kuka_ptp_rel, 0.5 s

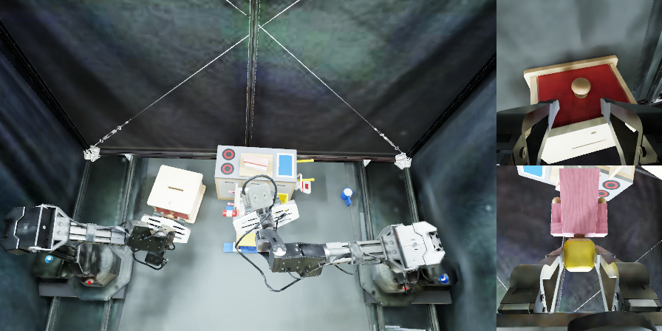R joints 7 11 -21 -61 93 71, 130 -27 386, 86 15 -49, -25 96 -15, 32. L joints 7 -9 50 41 58 88, 155 252 90, 54 9 -84, 21 95 24, 44. Camera -214 14 1245, 44 -1 -90, 2 -100 2

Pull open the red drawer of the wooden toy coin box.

R: PTP_REL {A1 -3.47, A2 6.86, A3 -9.83, A4 0.12, A5 4.37, A6 6.31}
R: GRIP(0.0)
L: PTP_REL {A1 0.00, A2 -0.01, A3 -0.06, A4 -0.03, A5 0.05, A6 0.05}
L: GRIP(44.1)
